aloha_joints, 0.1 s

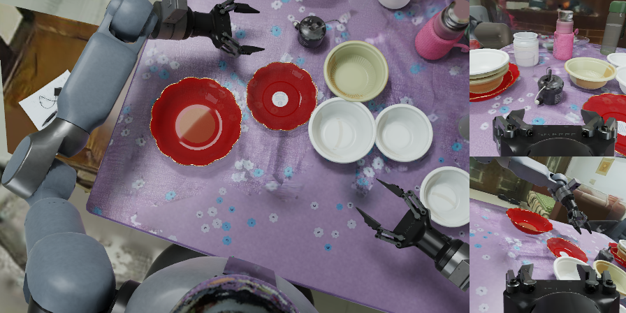R joints -101 37 47 112 22 23 -50, 318 -193 130, 40 85 -34, 89 -27 37, 68. L joints 29 -56 -6 -67 -18 11 61, 612 124 72, 37 -82 -44, -91 -42 1, 88. Camera 119 24 1186, 18 6 -98, 31 -95 0
[0.503, -0.983, -0.099, -1.165, -0.308, 0.198, 1.069, 0.86, -1.762, 0.642, 0.824, 1.961, 0.387, 0.401, -0.872, 0.66]

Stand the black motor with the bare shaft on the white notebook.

[0.389, -1.062, -0.025, -1.053, -0.256, 0.186, 1.096, 0.86, -1.762, 0.642, 0.824, 1.961, 0.387, 0.401, -0.872, 0.65]
